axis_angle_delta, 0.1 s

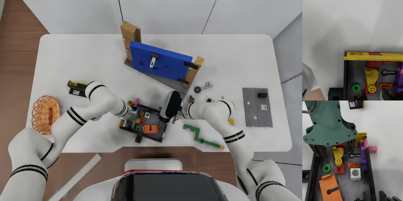R 311 -38 45, 17 48 -86, 94 -34 -1, 25. L 276 70 53, -7 -26 -96, 97 -26 0, 34. Camera 147 19 872, 25 -1 -97, -2 -100 1

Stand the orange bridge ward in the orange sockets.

right position: -1.0 -2.1 1.1; rotation: 0.89 -0.38 -0.23 6.2; gripper: 2.5
left position: -0.5 -0.6 1.4; rotation: 0.18 -0.20 -0.96 8.0; gripper: 2.2
